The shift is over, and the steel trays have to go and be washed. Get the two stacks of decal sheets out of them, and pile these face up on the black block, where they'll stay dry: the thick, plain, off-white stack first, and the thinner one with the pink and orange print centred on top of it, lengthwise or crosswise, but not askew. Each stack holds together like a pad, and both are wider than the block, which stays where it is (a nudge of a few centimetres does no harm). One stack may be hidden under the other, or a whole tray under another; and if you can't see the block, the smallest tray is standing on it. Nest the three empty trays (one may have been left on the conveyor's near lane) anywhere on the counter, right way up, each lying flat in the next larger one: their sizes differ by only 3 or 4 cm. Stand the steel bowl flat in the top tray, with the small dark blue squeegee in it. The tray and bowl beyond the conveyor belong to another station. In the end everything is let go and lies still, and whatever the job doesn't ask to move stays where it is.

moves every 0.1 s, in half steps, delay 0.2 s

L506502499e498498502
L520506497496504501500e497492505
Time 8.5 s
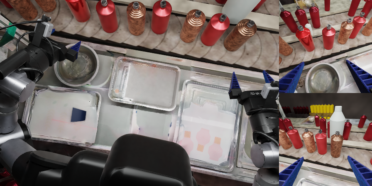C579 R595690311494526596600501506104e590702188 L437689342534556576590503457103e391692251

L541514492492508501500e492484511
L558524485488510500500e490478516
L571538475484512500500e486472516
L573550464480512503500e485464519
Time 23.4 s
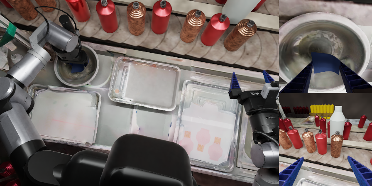C579 R595690311494526596600501506104e590702188 L429757337501600501600499491062e404670282

L498516498
L496514501
L498514500
L496514501
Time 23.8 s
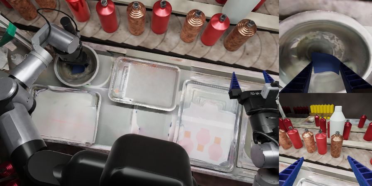C579 R595690311494526596600501506104e590702188 L429760336501600501600499491062e405672282

L498512498
L498508498
L498504500
hold
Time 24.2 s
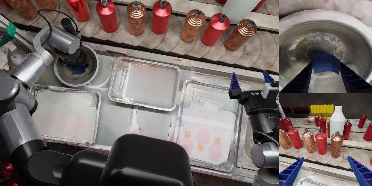C579 R595690311494526596600501506104e590702188 L429762336501600501600499491062e405672282

hold
hold
hold
R482520499486498504460 L498502500500500500514
R461540498471498510460 L500502500500500500513
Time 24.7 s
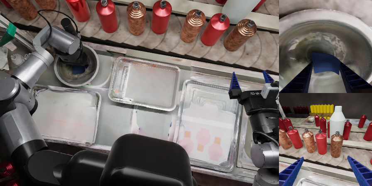C579 R595690311494526596600501506104e591701189 L429762337501600501600500491062e405673282

R451544499467496511460 L500500498500500500508
R451542499467496509460
R462536500473496506468 L500470500
R468530501477496506484 L500440500
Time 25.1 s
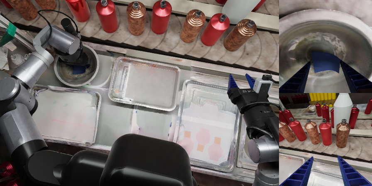C579 R587700310489547588599511506043e595699195 L429762336501600501600499491074e405672282

R471530498477498508500 L503424504
R482518501488498504500 L502454502
R476524500483498507500 L514458496499502496495
R461538498471498510500 L526444488497502490495
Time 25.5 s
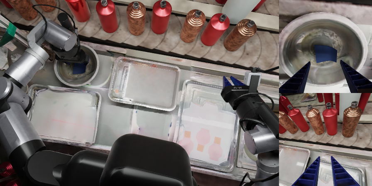C579 R580706310485560579598517506027e600695204 L429750336501600501600499491073e402667281

R472526500481496505500 L520456497501502494494
R471528498481496505500 L533474489500502490494
R463540496471498510500 L553478476497502482494
R453546499465496511500 L561478473497502478494
